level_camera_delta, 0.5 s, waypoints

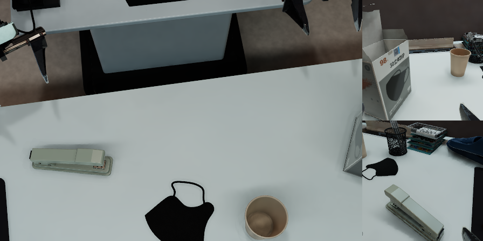R -282 827 382, 50 27 -82, -85 -3 -53, 88. L 275 811 499, 7 2 -100, -100 3 -7, 88. Camera 981, 0 93 36, 100 0 0

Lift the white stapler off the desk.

R492517443521439530500
